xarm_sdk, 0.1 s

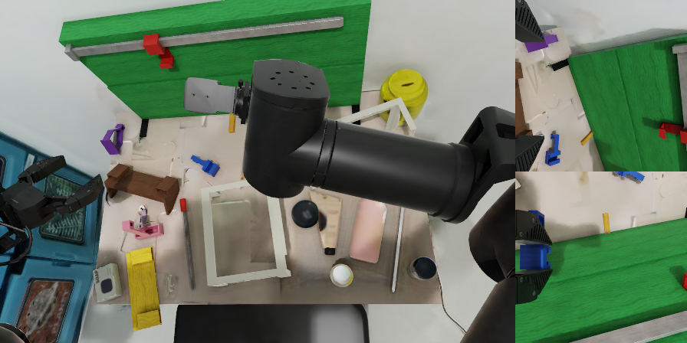R 519 -85 225, 53 18 -83, 84 -20 50, 31. L 400 324 181, 75 -35 -56, -42 -91 0, 108. Camera 150 -205 829, 32 21 -93, 3 -98 -21
right.set_servo_cartesian([518.7, -85.3, 224.9, 148.8, -15.1, 85.7])
right.set_gripper_position(242)
left.set_servo_cartesian([399.5, 323.6, 181.3, 179.6, -55.6, -24.6])
left.set_gripper_position(850)

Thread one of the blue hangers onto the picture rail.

right.set_servo_cartesian([516.0, -117.6, 269.5, 135.0, -21.7, 85.0])
right.set_gripper_position(0)
